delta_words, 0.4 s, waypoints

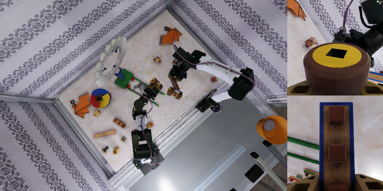R 188 842 208, -36 88 -32, 90 24 -36, 31. L 72 806 156, 64 1 77, 43 -83 -35, 31. Camera 950, -1 99 11, 100 1 0

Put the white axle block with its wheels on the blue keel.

R left 40 up 40 near 8 tipnear 15 ccw 2 tipleft 19 close 31 L right 0 tipaway 0 close 31
